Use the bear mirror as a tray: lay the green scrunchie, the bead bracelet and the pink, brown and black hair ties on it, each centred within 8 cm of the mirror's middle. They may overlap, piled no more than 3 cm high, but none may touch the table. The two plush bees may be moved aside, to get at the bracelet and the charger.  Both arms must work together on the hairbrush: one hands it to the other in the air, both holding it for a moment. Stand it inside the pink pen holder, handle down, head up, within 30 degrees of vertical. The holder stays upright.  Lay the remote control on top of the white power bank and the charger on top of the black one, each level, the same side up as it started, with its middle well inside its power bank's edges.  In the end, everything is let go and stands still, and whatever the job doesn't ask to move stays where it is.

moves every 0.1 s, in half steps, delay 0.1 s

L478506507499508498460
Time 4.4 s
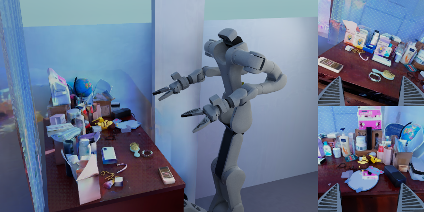C520 R492669767412537469467501595118e652626800 L536666646411535470459468585119e685627713

L458510515499516498460
L423514528496530498460e469598390
L397518538496540498460e443620351
L380518542492546496460
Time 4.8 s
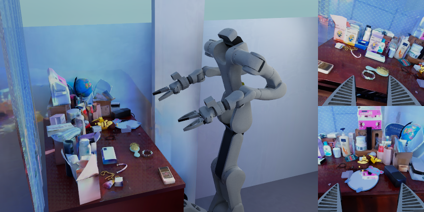C520 R492669767412537469467501595118e652626800 L526670650409537482470470591054e680638701

L374516544493548498482
L374516544493550498500
L377518541492548496500
L379518544492548496500
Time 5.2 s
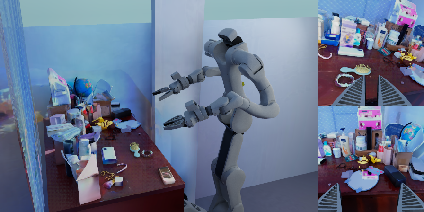C520 R492669767412537469467501595118e652626800 L503676659409540512501474597024e659656670

L382520545492550496500
L383522542491542495500
L382518537488532494500
L383516536481510489500
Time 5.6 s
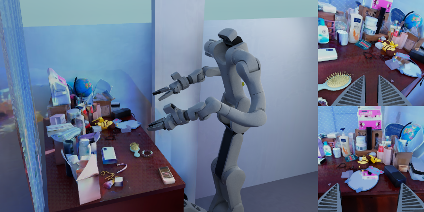C520 R492669767412537469467501595118e652626800 L481684672420546538531477592024e631657646

L382516535478492485500
L385514548478486482500
L387514554479486483500
L392512557480486485500
